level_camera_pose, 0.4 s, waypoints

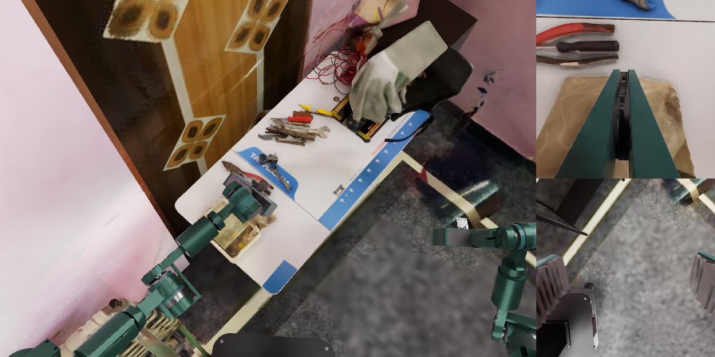R 522 1199 341, 1 97 26, 100 0 -7, 80. L 1 1330 512, 25 92 29, 76 -1 -65, 0. Camera 1430, 2 92 40, 100 -2 0
R631800335501597526600500493080 L500832378525592529576499435000

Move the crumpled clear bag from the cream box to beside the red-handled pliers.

L499833378525593527575499434049
